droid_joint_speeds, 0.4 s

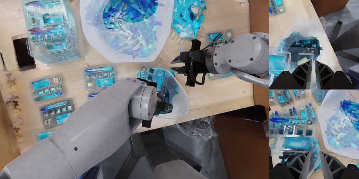R joints 21 -36 -27 -111 80 44 21, 412 -66 277, 19 46 -86, 93 -38 0, 15. L joints -37 -59 48 -117 -66 17 -38, 290 21 233, -14 -34 -93, -93 37 0, 5. Camera 334 126 889, 4 -8 -100, -22 -97 7

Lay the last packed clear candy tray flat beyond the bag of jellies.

[-0.06, -0.09, -0.02, 0.04, 0.04, -0.05, -0.08, 0.82, 0.00, 0.00, 0.00, 0.00, 0.00, 0.00, 0.00, 0.99]
